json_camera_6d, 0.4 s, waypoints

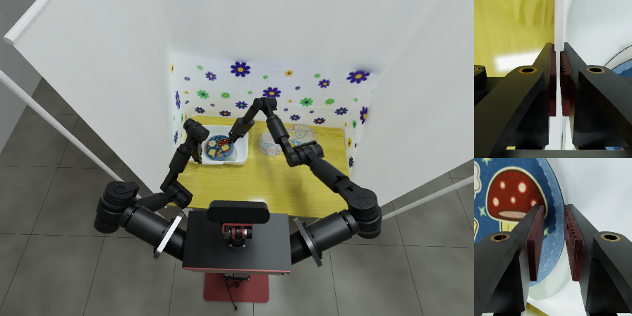R -31 -101 1445, -36 43 82, 89 -10 44, 16. L -210 20 1368, -1 46 89, 5 -89 46, 3. Camera 1285, 0 -46 -89
{"right": {"position": [-0.031, -0.101, 1.445], "rotation": [-0.276, -0.895, 0.350, 0.890, -0.100, 0.444], "gripper": 0.016}, "left": {"position": [-0.210, 0.020, 1.368], "rotation": [-0.999, -0.046, 0.017, 0.048, -0.887, 0.459], "gripper": 0.003}}

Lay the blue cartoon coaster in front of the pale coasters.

{"right": {"position": [-0.034, -0.117, 1.410], "rotation": [-0.269, -0.882, 0.387, 0.821, 0.001, 0.572], "gripper": 0.000}, "left": {"position": [-0.210, 0.020, 1.368], "rotation": [-0.999, -0.046, 0.017, 0.048, -0.887, 0.459], "gripper": 0.000}}
